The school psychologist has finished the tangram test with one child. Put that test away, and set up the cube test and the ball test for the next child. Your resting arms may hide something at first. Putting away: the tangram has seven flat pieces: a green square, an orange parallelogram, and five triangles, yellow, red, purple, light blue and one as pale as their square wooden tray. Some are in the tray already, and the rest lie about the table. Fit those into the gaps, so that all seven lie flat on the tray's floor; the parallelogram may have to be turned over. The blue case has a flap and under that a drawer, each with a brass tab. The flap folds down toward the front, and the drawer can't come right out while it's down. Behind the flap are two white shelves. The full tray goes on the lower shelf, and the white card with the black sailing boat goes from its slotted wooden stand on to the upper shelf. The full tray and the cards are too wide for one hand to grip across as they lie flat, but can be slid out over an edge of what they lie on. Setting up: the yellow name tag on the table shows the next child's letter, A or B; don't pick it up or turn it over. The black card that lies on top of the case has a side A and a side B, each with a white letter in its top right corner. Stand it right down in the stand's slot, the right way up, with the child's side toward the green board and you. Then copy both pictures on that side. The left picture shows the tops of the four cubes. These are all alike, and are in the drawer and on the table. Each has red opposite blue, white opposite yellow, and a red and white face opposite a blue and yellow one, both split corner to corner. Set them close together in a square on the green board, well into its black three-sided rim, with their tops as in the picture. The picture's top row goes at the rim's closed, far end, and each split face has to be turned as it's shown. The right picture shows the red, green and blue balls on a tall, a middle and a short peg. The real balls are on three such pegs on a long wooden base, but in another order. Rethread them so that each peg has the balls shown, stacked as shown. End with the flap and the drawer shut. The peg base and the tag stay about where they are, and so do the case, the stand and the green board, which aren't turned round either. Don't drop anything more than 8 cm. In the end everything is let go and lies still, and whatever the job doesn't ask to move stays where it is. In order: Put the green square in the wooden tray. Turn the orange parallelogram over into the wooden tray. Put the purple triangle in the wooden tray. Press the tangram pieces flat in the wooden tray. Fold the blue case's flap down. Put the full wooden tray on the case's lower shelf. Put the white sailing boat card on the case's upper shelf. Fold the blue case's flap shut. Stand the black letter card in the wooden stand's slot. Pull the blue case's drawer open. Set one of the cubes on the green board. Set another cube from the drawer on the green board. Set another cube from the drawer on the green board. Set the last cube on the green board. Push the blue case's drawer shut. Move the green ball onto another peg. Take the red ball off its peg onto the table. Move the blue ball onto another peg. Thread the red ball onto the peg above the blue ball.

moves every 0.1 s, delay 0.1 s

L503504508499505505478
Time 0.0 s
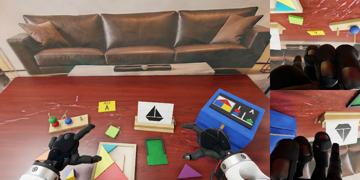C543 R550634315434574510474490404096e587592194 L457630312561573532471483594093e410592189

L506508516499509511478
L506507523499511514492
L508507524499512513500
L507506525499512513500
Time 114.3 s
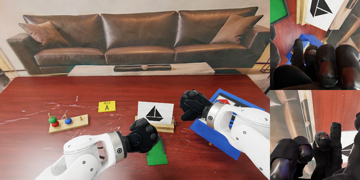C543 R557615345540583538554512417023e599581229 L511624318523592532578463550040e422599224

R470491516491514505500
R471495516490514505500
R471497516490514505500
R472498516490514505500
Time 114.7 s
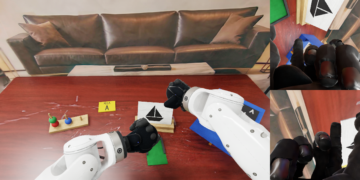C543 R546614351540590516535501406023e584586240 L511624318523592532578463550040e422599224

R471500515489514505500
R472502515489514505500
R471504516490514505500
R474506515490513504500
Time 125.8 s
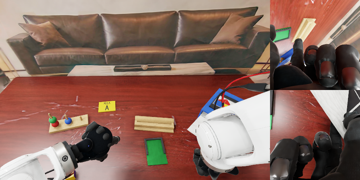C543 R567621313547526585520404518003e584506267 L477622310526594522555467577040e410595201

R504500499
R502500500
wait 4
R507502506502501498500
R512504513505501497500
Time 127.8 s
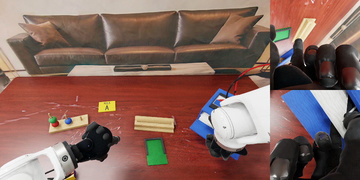C543 R584624329548521585518403515003e585510269 L477622310526594522555467577040e410595201

R505502505
R505502505
R503501502
hold
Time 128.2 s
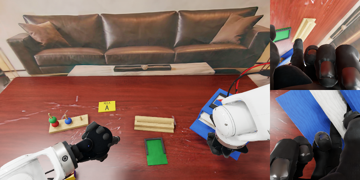C543 R586624330548521585518403515003e585511269 L477622310526594522555467577040e410595201

hold
hold
hold
R499501499500500500540
R498501498500500500540
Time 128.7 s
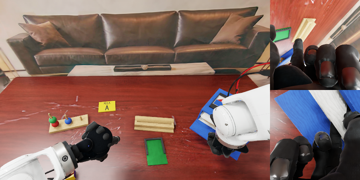C543 R586624330548521585517403515009e585511269 L477622310526594522555467577040e410595201

R496501496500500500531
R495501496500500500514
R495502497500500501507
R496502497
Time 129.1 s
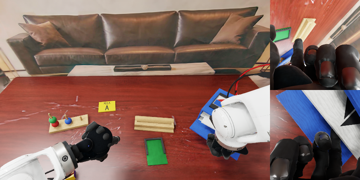C543 R585625329548521585517403515047e585511269 L477622310526594522555467577040e410595201

R492502490
R489501485
R489500486
R489490487
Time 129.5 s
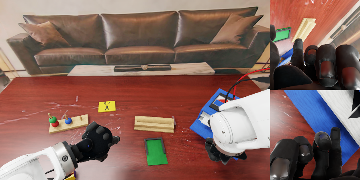C543 R582626325548522585517403515048e585510268 L477622310526594522555467577040e410595201

R487482484
R490486491
R496494498
hold
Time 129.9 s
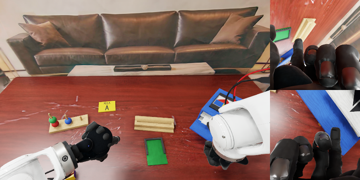C543 R578621320548522585518403515048e586507267 L477622310526594522555467577040e410595201

hold
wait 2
R496496511507497501511
R492492521513493503511
R493497518511493503505
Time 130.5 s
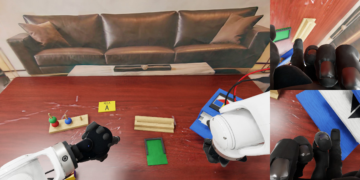C543 R577619325543514589519402506057e587507266 L477622310526594522555467577040e410595201

R496503512508495502500
R502504509504498501500
R507503508
R510501509
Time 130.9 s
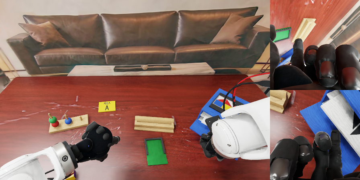C543 R576619329539508592521402500057e588509266 L477622310526594522555467577040e410595201

R510501508
R508500506
R507500505
R506501505
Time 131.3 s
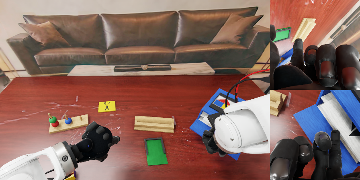C543 R579619332539508592521402500057e588509266 L477622310526594522555467577040e410595201

R507500505
R506501505
R506501504
R504501502
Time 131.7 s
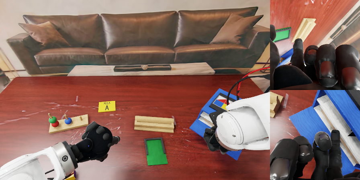C543 R581619334539508592521402500057e588509266 L477622310526594522555467577040e410595201

R502501500
hold
hold
R495500494500500500472
R488499487500500500472
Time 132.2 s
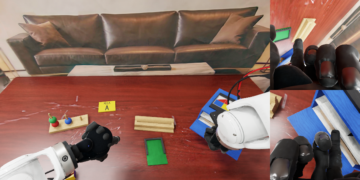C543 R582619334539508592521402500050e589509266 L477622310526594522555467577040e410595201

R485489484500500502489
R486479486501501503500
R492487484503504509500
R494500481504506515500
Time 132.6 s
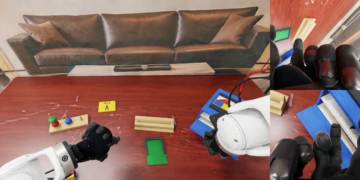C543 R577615328541509591524403498030e591506263 L477622310526594522555467577040e410595201

R497509477504508517500
R496509479505508516500
R496511481504507516500
R497511484504507517500
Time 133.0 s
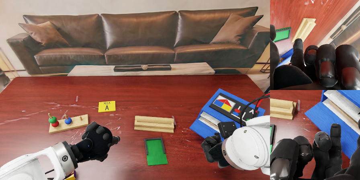C543 R576618320548513587547413487030e603511254 L477622310526594522555467577040e410595201

R498510486504508517500
R498511486504508516500
R497511488504507516500
R497511490504507517500
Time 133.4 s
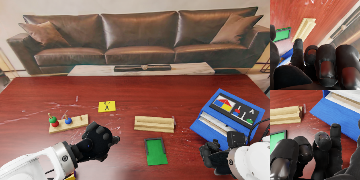C543 R576622315553519583563425477030e611516247 L477622310526594522555467577040e410595201

R498510491504508517500
R499510492504508516500
R500511495504508515500
R500511496504508516500
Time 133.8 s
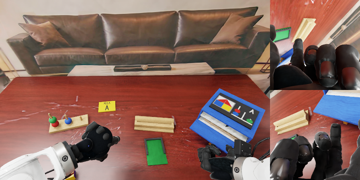C543 R574626312555527579576444466030e615523241 L477622310526594522555467577040e410595201

R500511496504508516500e506517489
R500511497504508516500
R500511498504508516500
R500511499504508515500
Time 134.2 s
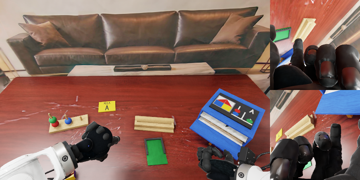C543 R574630311556536574582466455030e617529238 L477622310526594522555467577040e410595201

R500512501504508515500
R499512502504508516500
R499511503504507515500
R499511504504507515500
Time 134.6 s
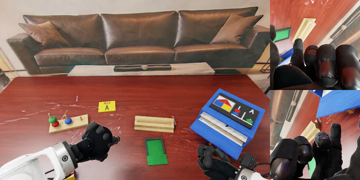C543 R573634312555545571582489444030e617535240 L477622310526594522555467577040e410595201

R499511507504507514500
R499510508503506512500
R499508508502505509500
R499505505501502505500e499511498
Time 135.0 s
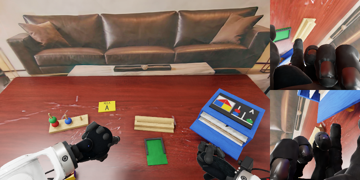C543 R573638314552552568576507436030e614540243 L477622310526594522555467577040e410595201

R498504504502501504500e500510496
R500503505502503506500
R500504506502503506500
R498504506502503506500
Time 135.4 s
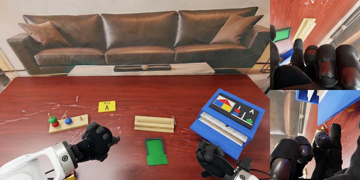C543 R573639317550554568573516433030e614545243 L477622310526594522555467577040e410595201

R498505506501503506500
R498503504501502504500e501510494
R499501502e503507492
hold
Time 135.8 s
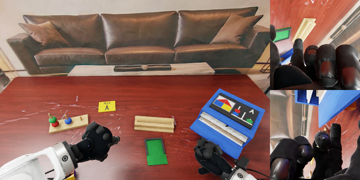C543 R572640318549556567570521432030e613547243 L477622310526594522555467577040e410595201

hold
hold
hold
hold
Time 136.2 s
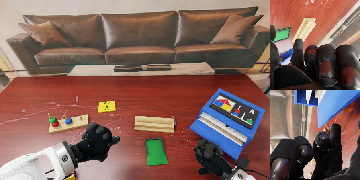C543 R573641318549556567570521431030e613548242 L477622310526594522555467577040e410595201

hold
hold
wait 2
R503504504
R506506508
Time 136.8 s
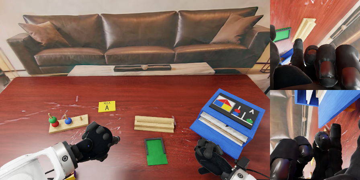C543 R573641318549556567570521431030e613548242 L477622310526594522555467577040e410595201

R506506509
R503503505
R502503504e502507493
R502504504e502508491
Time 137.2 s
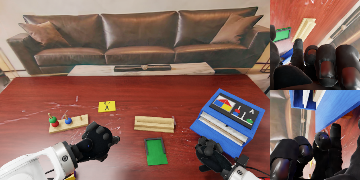C543 R574643321549556567570521432030e612550243 L477622310526594522555467577040e410595201

R505504504
R504504504
R503504505
R502503505
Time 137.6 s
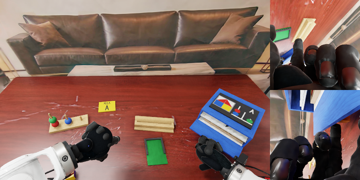C543 R576644323549556567570521431030e612552241 L477622310526594522555467577040e410595201

R501501503e501504495
Re502503494
hold
hold
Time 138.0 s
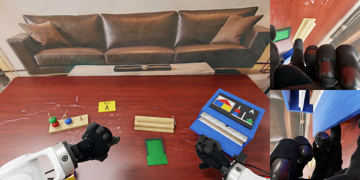C543 R576645324549556567570521431030e612553241 L477622310526594522555467577040e410595201

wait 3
R501499500500500500495
R500500500500500500495
R500500500500500500492
R499500500500500500492
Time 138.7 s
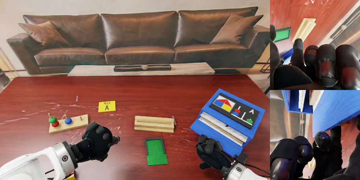C543 R576645324549556567570521431022e612553241 L477622310526594522555467577040e410595201

R499500500500500500492
R500500500500500500493
R499500500500500500494
R500500499500500500495
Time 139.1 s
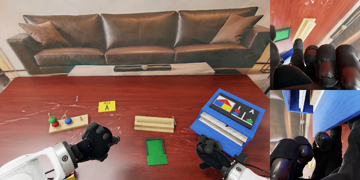C543 R576645324549556567570521431011e612553241 L477622310526594522555467577040e410595201

R500501499500500500495
R500501499499500500495
R500501499499500500495
R499494497497499503506
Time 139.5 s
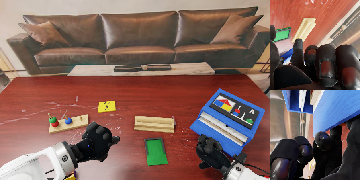C543 R576645324549556567570521431010e612553240 L477622310526594522555467577040e410595201

R497487495494498506500
R497482497493498507500
R496479501493498508500
R498477504494497508500
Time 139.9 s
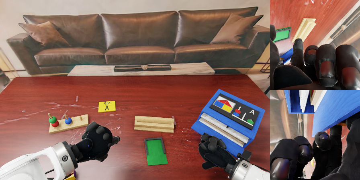C543 R576641322543566561569519430010e615548237 L477622310526594522555467577040e410595201

R499476506495497508500
R502476508495498508500
R504476510495498508500
R506477512495498508500
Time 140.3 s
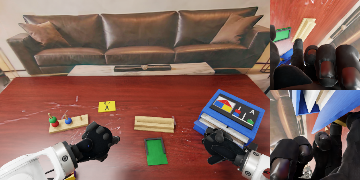C543 R576635322533577554570519431010e618543233 L477622310526594522555467577040e410595201

R507478514495498508500
R510479516495498508500
R512480518495498508500
R512484518498499505500
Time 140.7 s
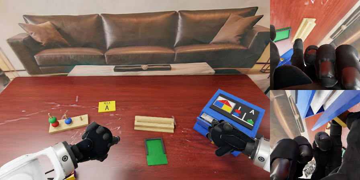C543 R578629324521587545570519432010e619541231 L477622310526594522555467577040e410595201

R511488516500501502500
R508493511499501501500
R507494510499500502500
R506496509
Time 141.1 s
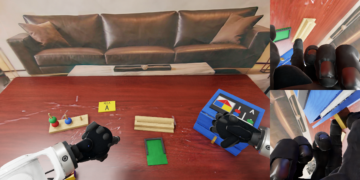C543 R581626327516589543570520432010e619540232 L477622310526594522555467577040e410595201

R505497507
R503498505e500504498
R502498503
R501498503
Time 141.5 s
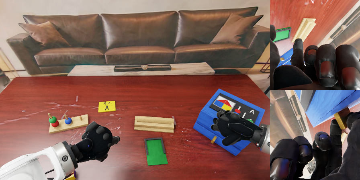C543 R582626329515589543570521432010e619541232 L477622310526594522555467577040e410595201

R501498503
R501498503
R501498503
R501498503
R501498503500501500521
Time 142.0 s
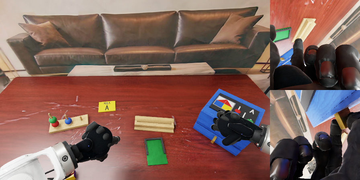C543 R582626329515589543570521432010e619541232 L477622310526594522555467577040e410595201

R501498503500501500521
R500498502501500500511
R500498502
hold
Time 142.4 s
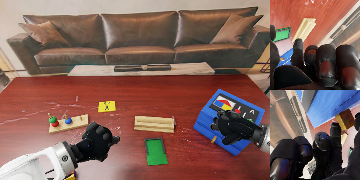C543 R582626329516589543570521431024e619541232 L477622310526594522555467577040e410595201

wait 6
R499486495499502501500
R497472489499503502500
R499475494498508506500
R501486501496512510500
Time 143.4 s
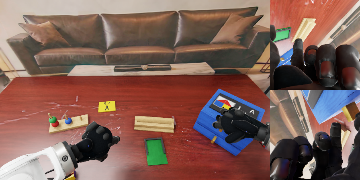C543 R582619327515590541566521428024e621539228 L477622310526594522555467577040e410595201

R503492503495513510500
R505493503494514510500
R505494503494514510500
R505495503495514510500
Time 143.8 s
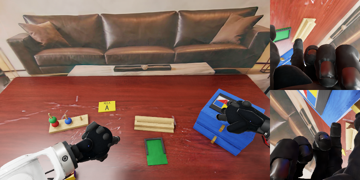C543 R584615329508594532547524415024e622537225 L477622310526594522555467577040e410595201

R505496503495514510500
R505497503494514510500
R504497503494513511500
R504496503495513511500
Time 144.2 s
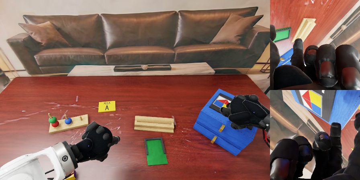C543 R586613331499597523524523406024e622537224 L477622310526594522555467577040e410595201

R506497503495514510500
R505497503494514510500
R504498503494514510500
R504497504495514510500
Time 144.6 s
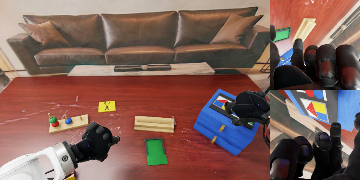C543 R588612333488598517501517401024e622537224 L477622310526594522555467577040e410595201

R504498504495514510500
R504498504495513510500
R503499503494513510500
R504499504494514511500
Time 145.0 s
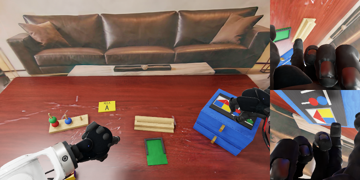C543 R591610335476596513478508403024e622537224 L477622310526594522555467577040e410595201

R503498504495514511500
R504498504495513510500
R503499504494513510500
R504499505494514510500
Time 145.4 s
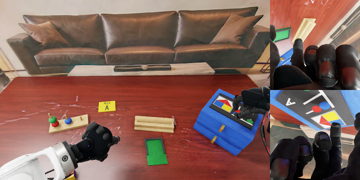C543 R593610337464592512459495409024e621537226 L477622310526594522555467577040e410595201

R505499506495514510500e499506503
R505499506495514510500e498507503
R505501504495514511500
R505501504495514510500
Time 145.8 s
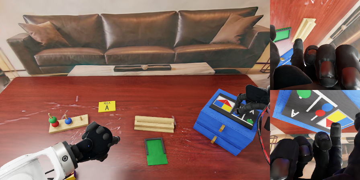C543 R595609339453587514442481420024e621539228 L477622310526594522555467577040e410595201

R506501504494514510500
R505501504494513511500
R506501505495514510500
R506501505495514510500
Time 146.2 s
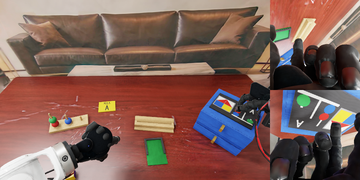C543 R597609341443580518432465436024e620540230 L477622310526594522555467577040e410595201

R505503505494514510500
R506503504494514510500
R505503504495513510500
R505504504496512509500
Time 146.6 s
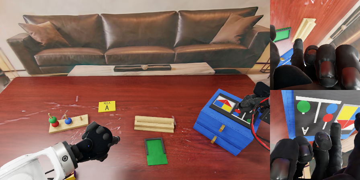C543 R599610343436572524427450454024e618542234 L477622310526594522555467577040e410595201

R504503503497509506500
R504503503496509506500
R504504503496510508500
R503503503497508507500
